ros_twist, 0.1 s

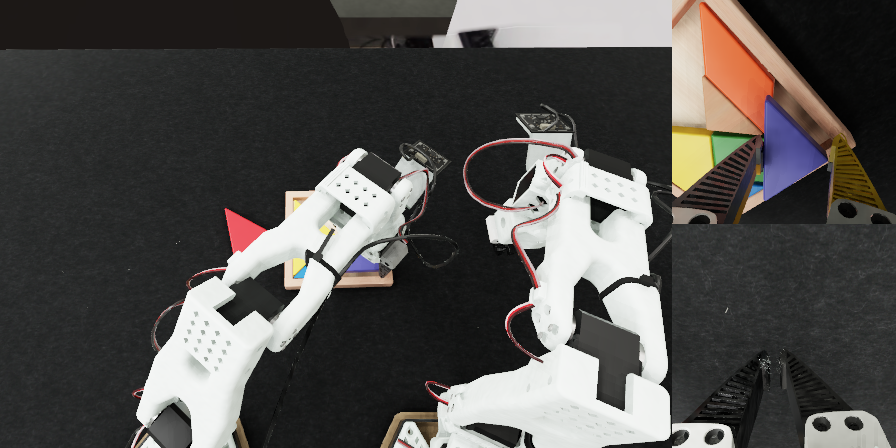R 193 -212 56, 5 -1 -100, 4 -100 1, 0. L 190 -55 30, 0 1 -100, -67 -74 -1, 32. Camera 31 -8 455, 43 -3 -90, -1 -100 2

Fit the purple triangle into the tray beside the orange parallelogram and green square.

right_twist: {linear: {x: 0.000, y: 0.000, z: 0.000}, angular: {x: 0.00, y: 0.00, z: 0.00}}
right_gripper: {position: 0.000}
left_twist: {linear: {x: 0.000, y: 0.000, z: 0.000}, angular: {x: 0.00, y: 0.00, z: 0.00}}
left_gripper: {position: 0.020}
